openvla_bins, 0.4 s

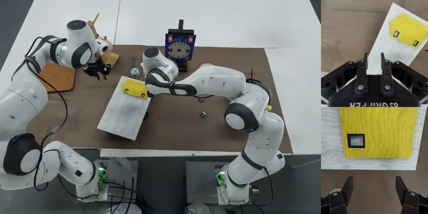R -42 -89 1202, 0 46 89, 29 -85 44, 66. L -307 -154 1047, 1 44 90, 99 -10 4, 30. Camera 1145, 0 -44 -90

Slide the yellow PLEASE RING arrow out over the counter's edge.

128 128 128 128 128 128 191 128 128 128 128 128 128 88
